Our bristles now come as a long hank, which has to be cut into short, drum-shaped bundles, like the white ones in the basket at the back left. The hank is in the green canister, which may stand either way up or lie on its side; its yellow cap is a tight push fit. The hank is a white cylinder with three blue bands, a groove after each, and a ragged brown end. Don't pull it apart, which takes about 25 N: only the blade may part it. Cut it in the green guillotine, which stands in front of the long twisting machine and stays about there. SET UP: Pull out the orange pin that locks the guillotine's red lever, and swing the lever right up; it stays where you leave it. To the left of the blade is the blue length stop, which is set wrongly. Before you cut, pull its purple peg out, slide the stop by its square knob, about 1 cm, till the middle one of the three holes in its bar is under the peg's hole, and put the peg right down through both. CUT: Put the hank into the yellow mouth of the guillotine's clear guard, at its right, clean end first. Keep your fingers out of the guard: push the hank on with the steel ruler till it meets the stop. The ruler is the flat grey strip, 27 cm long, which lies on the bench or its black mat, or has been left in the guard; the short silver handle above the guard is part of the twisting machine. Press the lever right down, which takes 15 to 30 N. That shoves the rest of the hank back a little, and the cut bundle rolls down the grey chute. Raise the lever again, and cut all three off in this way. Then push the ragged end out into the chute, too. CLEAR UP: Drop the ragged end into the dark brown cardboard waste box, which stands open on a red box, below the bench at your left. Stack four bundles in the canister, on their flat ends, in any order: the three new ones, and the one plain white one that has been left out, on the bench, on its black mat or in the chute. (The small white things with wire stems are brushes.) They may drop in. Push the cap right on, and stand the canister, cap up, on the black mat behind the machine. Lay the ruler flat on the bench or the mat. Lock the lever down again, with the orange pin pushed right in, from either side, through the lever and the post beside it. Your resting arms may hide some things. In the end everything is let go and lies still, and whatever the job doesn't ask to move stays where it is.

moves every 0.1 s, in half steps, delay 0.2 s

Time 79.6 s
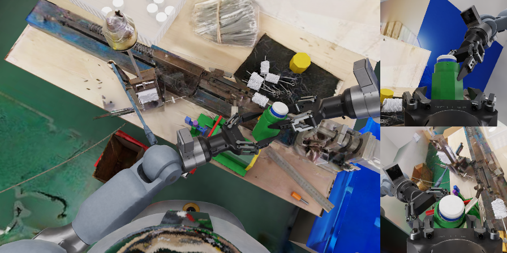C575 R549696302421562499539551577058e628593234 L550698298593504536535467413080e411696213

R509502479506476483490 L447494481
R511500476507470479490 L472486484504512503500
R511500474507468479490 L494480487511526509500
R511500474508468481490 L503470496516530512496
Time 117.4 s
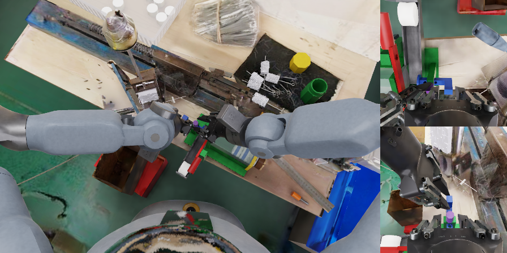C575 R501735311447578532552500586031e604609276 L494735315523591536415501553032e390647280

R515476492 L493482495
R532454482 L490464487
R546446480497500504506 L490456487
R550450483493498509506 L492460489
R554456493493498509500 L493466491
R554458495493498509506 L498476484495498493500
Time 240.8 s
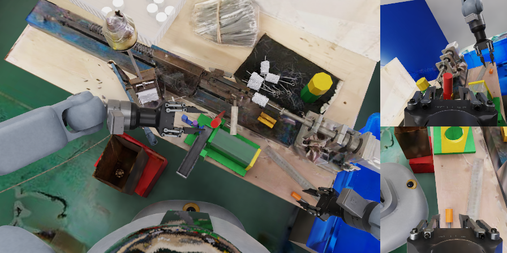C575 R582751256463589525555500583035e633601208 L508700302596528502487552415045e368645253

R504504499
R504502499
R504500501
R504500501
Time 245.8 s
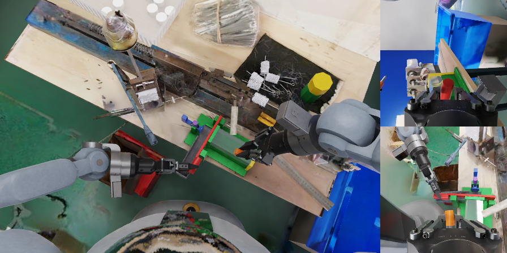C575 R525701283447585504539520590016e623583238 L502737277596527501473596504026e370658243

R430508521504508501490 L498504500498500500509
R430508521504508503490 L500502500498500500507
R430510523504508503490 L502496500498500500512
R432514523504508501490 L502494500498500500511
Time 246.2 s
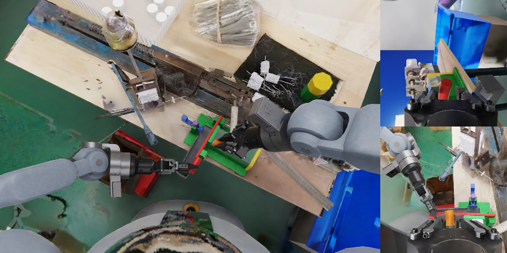C575 R511703289447584511545517588016e615582253 L502738277596527501473596503034e371658243

R438514522504506501490 L502492500498500498508
R440522522504506499490 L482488502
R441530524503508496490 L464484503
R454526516 L466486502
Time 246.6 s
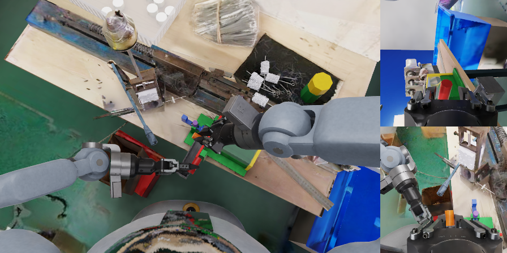C575 R499705294447583517550514585016e607585266 L501738276596527501473596502044e370657242

R463538513501502494490e456532550 L468484500e483480480
R468556516502504488490e443540558 L462480499e481476478
R474544505499502490490 L468488502
R490548501498498488490 L469486498500488500517
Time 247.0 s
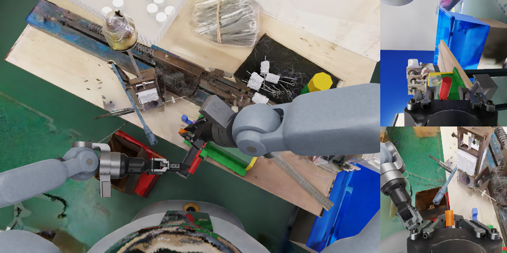C575 R490713298453586520554510584016e596590277 L492735277596527501473596502044e366652239

R501564504500498482490 L463482495498478498517
R499570496497498480490 L456486488498478500513
R503570496495498480490 L464484489498478498509
R506566497498496482490 L466484488498480498506
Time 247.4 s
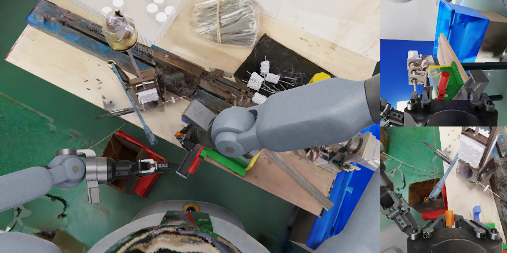C575 R489724298462590519553505584016e586596286 L485734277595528513472596498060e362646234

R506560499498498484490e469546522 L470488486498484498500
R504548497498498486490e480546515 L477488491500486498500
R498530498499500494490 L487492494500490498500
R496512501 L485492494498490498505
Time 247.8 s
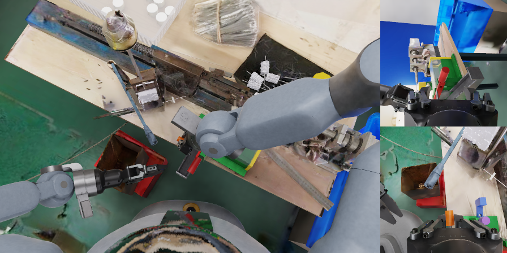C575 R491736297472595517552500585016e578602291 L478732275593528525473596494065e359640230

L483490496498490498505
L481492492500490500500
L487490496500490498500
L489492493498492498500
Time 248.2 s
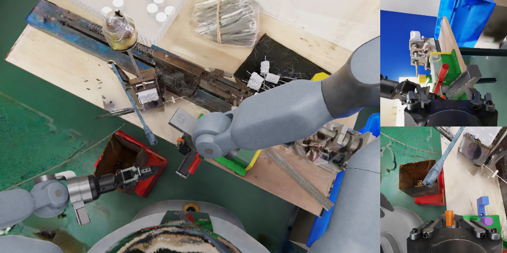C575 R490737297473595517552499585016e577605291 L474731274591528531474596492069e358637228

L489492495500494500500
Re508510499 L487492496500494500500
Re508510499 L488492498500492498500
L494494497
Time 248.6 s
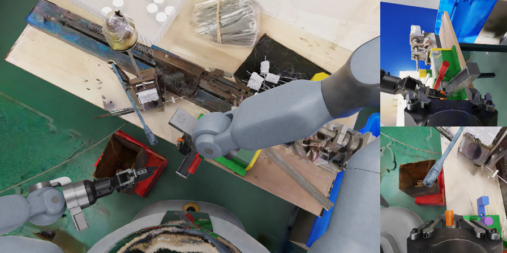C575 R490737297473595517552499586016e578605291 L472730273589528536474596490069e358635227

L499496496
hold
hold
hold
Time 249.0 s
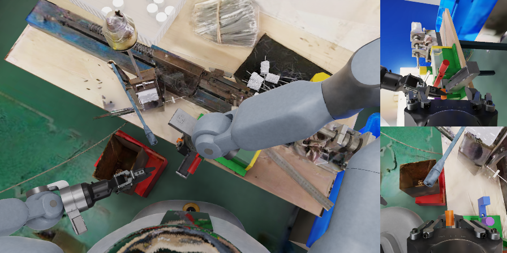C575 R490737297473595517552500585016e578606291 L471729273589527538475596489069e357634227

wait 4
R506502497500502500490
R511502494500506500490
R511502491500508500490
R510502487
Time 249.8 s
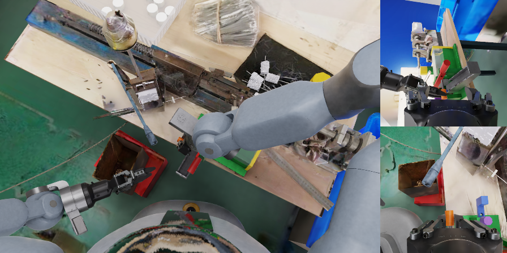C575 R491737298473595518554499584016e579607291 L471729273589527538475596489070e357634227

R510502487
R511502489
R511500491
R513500490
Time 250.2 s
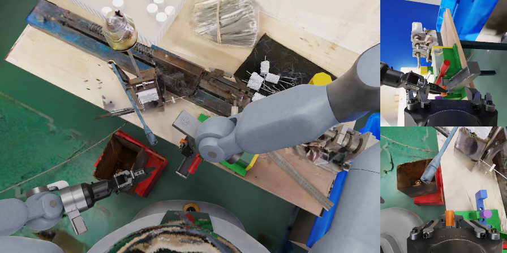C575 R493738296474595519556499583016e581607290 L471729273589527538475596489070e357634227

R513500490
R511500491
R511498491
R511500491
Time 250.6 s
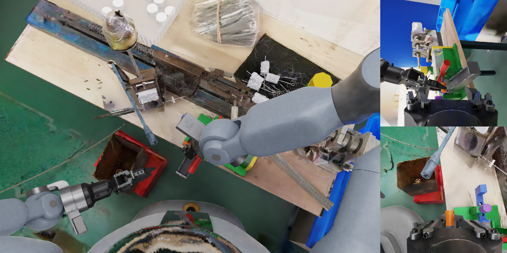C575 R495738295474595519556499583016e583607289 L471729273589527538475596489070e357634227

R513500490
R513500490
R511498491
R511498491
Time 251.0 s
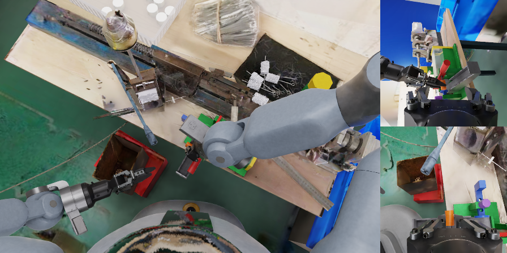C575 R498738293474595519556499583016e584607289 L471729273589527538475596489070e357634227

R511498491
R511500491
R511500491
R511500491
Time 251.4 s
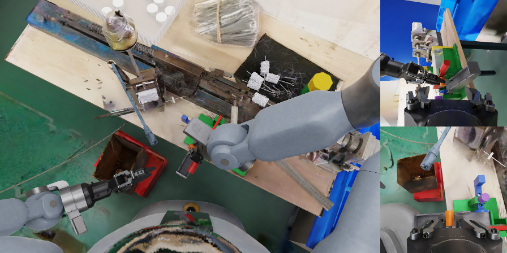C575 R500738292474595519556499583016e586606288 L471729273589527538475596489070e357634227

R511498491
R507500491
R507502491
R500500500500500500490
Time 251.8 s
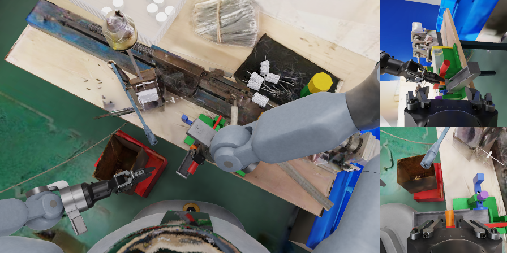C575 R500738292473594519556499583016e587606287 L471729273589527538475596489070e357634227

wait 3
R502500498500500500518
R502500498500500500518
R500500500500500500515
R498500500500500500505
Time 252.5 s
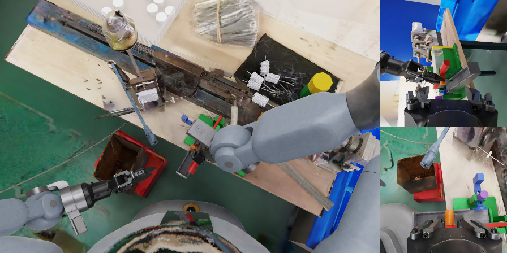C575 R501738292473594519556499583028e587606287 L471729273589527538475596489070e357634227

R500500500
R500500500
hold
R509466495
R519432487
R535414503503504510510
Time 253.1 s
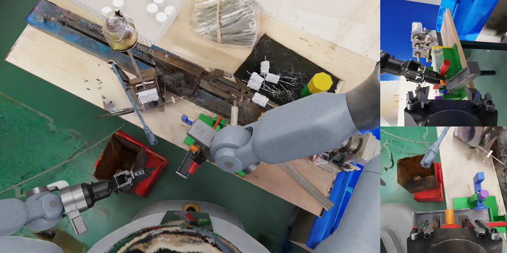C575 R501736291473594519556499583032e591603284 L471729273589527538475596489070e357634227

R549416520505506520510
R562420530505510522517
R560420530505510522512
R562428528501508520517
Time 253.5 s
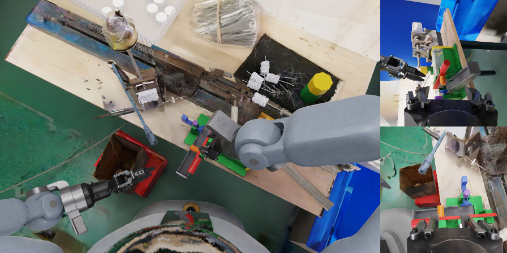C575 R510719295464590523559503581044e605593270 L471729273589527538475596489070e357634227

R566438528498506518512
R573470521494504513533
R578498512487502508527
R555508507488500504518
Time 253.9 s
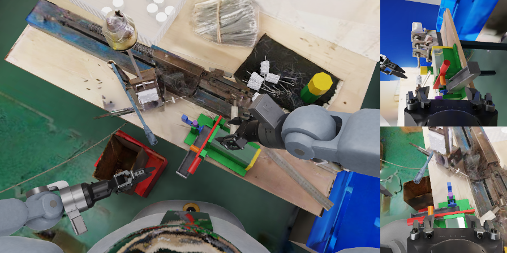C575 R523707298453585522560513579067e621589248 L471729273589527538475596489070e357634227

R541496487504500499509
R533488457512498498505e531506415
R521490447510500501500e526508418
R513486458510500499500
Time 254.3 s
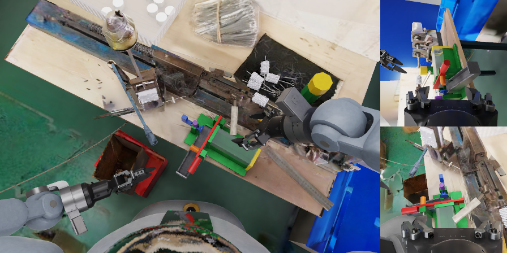C575 R533707296453585522560513579088e627591235 L471729273589527538475596489070e357634227

R509484464512500498500
R502484469510498501500
R501488474508500501500e507510447
R501490480508500501500e498484470
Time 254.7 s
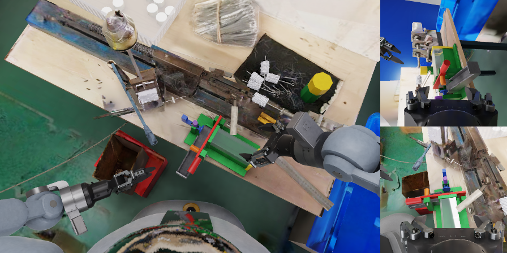C575 R536705289453584528559506580089e631594219 L471729273589527538475596489070e357634227

R502492482506498499500
R504494485504500499500
R504494487504500499500
R504494487504498497500e488458504
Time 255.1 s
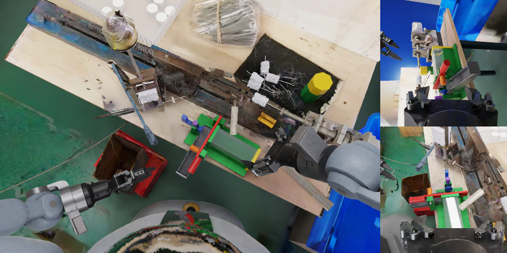C575 R536703285453582532560503580089e631592213 L471729273589527538475596489070e357634227

R502494488506498497500e486458504
R500498488
R499500492
hold
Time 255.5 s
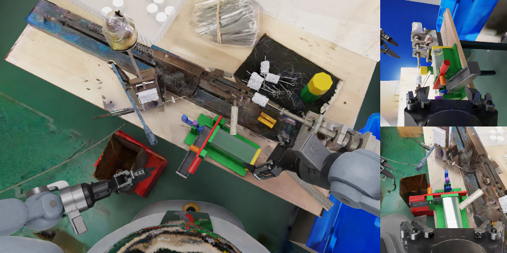C575 R537702283454582534559500581089e630587213 L471729273589527538475596489070e357634227

hold
hold
hold
hold
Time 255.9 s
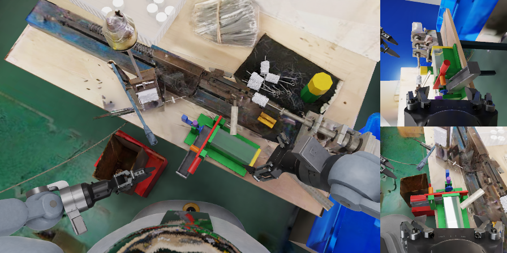C575 R537702283454582534559500581089e629586213 L471729273589527538475596489070e357634227

hold
hold
hold
hold
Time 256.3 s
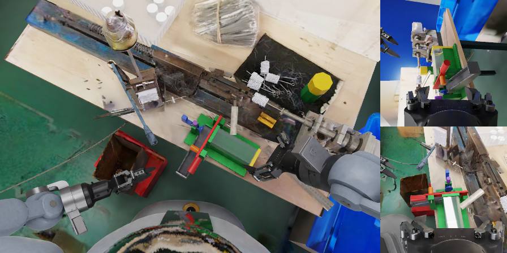C575 R537702283454582534559500581089e629586213 L471729273589527538475596489070e357634227

hold
hold
hold
hold
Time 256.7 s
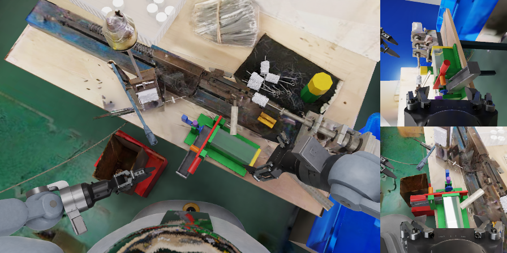C575 R537702283454582534559500581089e629586213 L471729273589527538475596489070e357634227

done
